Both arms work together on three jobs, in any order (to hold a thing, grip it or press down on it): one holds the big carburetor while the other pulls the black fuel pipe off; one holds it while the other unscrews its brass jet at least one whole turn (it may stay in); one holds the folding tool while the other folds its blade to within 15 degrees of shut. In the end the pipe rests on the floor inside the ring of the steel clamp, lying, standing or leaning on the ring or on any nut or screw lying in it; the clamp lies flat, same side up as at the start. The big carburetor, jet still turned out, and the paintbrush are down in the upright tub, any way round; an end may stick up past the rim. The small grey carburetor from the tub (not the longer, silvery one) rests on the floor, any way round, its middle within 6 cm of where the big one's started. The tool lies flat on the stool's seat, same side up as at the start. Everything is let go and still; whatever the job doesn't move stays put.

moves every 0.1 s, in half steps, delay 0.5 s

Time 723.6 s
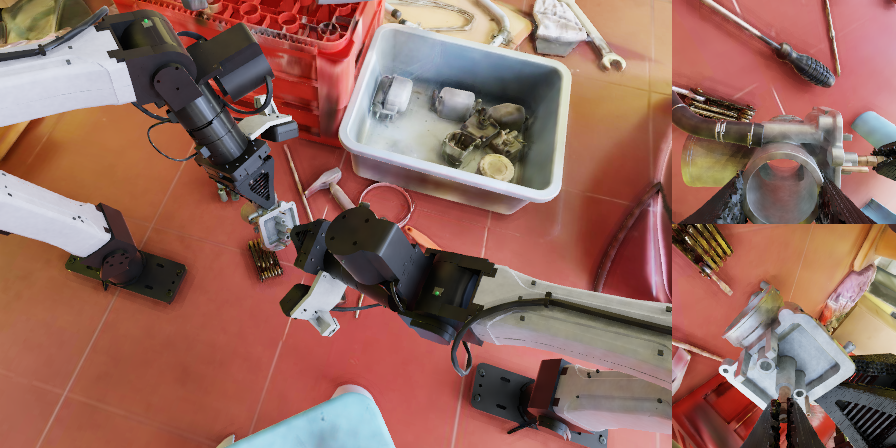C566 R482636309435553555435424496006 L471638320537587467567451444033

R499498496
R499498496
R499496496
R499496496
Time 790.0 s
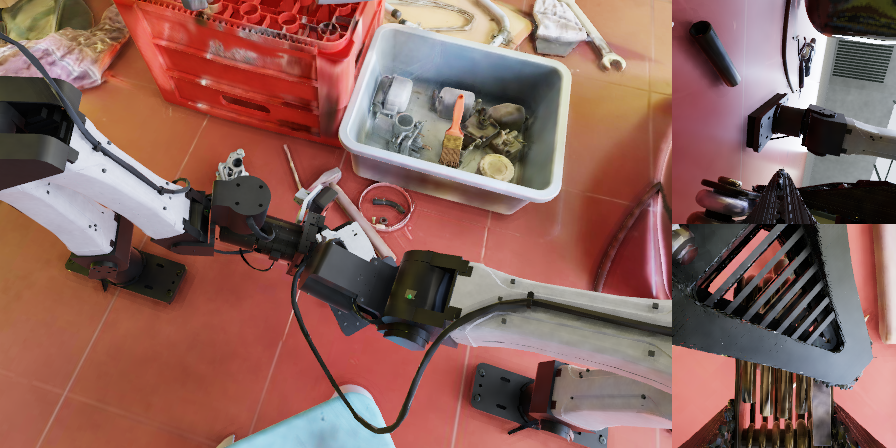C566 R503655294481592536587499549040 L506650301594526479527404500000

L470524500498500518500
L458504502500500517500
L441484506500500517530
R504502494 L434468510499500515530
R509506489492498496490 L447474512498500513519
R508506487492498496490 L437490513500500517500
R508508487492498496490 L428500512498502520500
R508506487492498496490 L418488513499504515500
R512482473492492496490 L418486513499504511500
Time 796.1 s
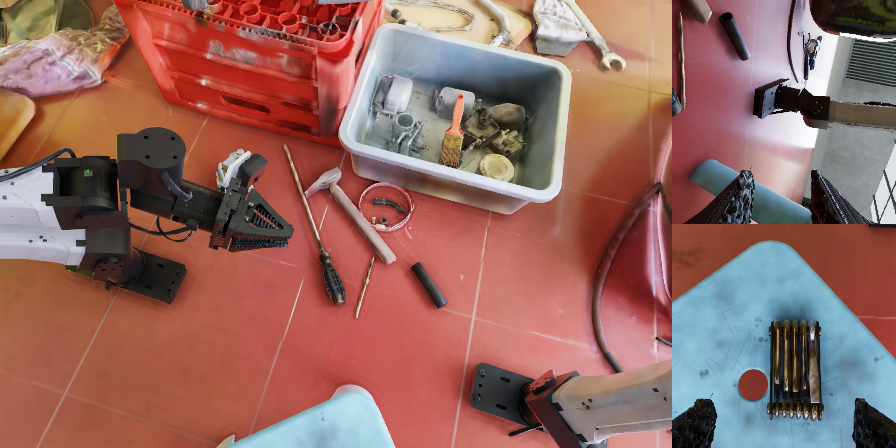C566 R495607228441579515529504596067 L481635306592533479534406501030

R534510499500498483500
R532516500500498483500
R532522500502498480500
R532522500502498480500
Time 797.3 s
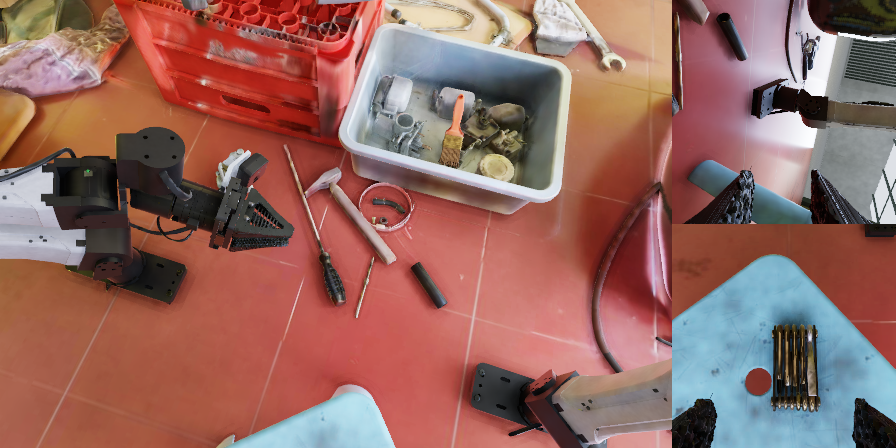C566 R496602228438577514529505596067 L481635306592533479534406501030

R529524499500496481500
R529524499502496480500
R529524499502496480500
R529524499502496480500
R529524499502496480500
R529524499500496481500
R527522497500496483500
R521520495499498485500
R520518495500498487500
R519516494498498488500
R519516494500496487500
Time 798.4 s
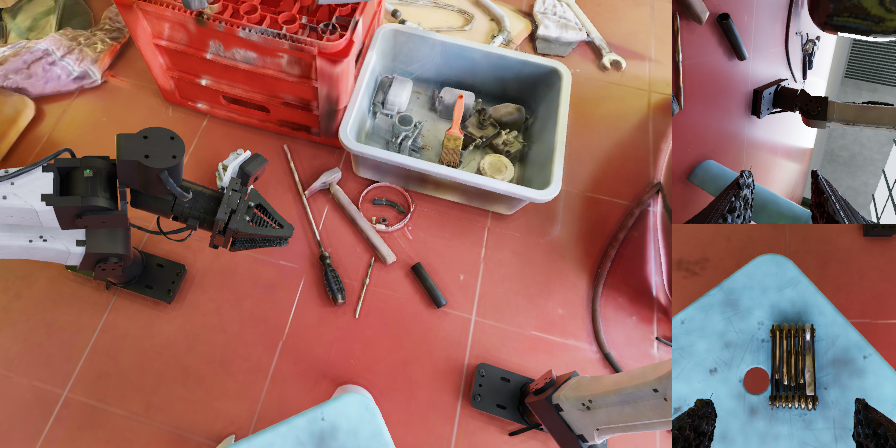C566 R497602228439578515529504596067 L481635306592533479534406501030

R517516494500496487500
R517516494500496487500
R517516494498498488500
R517516494498496488500
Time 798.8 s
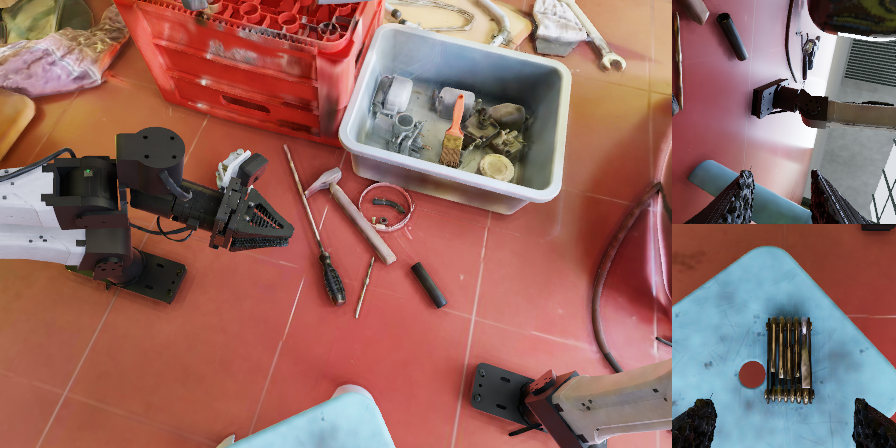C566 R498603228440579515529503596067 L481635306592533479534406501030

R517516494498496488500
R517516494498496488500
R517516494500498487500
R517516494500498487500
R513514495499498490500
R511514494499498492500
R511514494499498492500
R509514495499498492500
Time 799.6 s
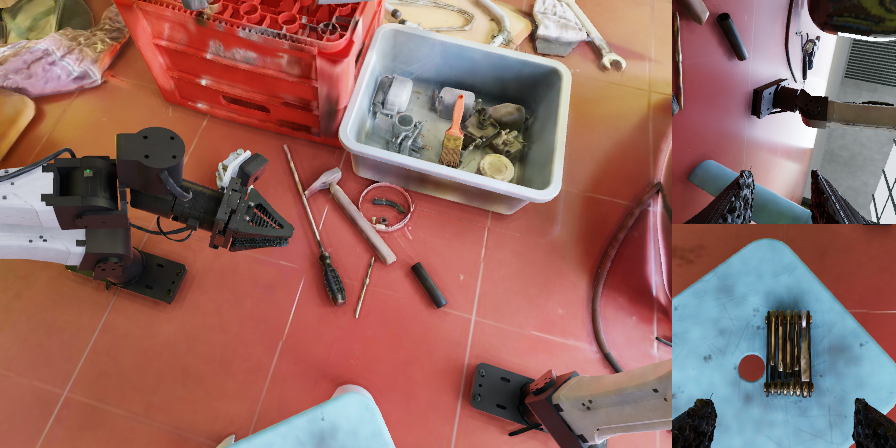C566 R499603228442580515529503596067 L481635306592533479534406501030

done
